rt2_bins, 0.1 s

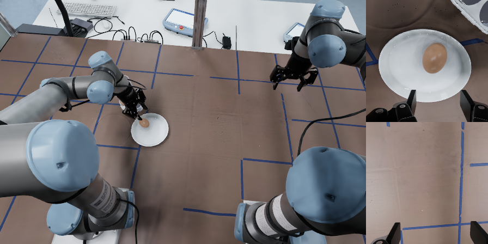R 515 -354 285, -11 -5 -99, -4 -100 6, 88. L 448 231 112, -13 -38 -92, 97 -26 -3, 57. Camera -18 12 933, 47 3 -88, 9 -100 1

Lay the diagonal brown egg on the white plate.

0 128 128 128 128 128 128 0 128 128 127 128 128 127 89
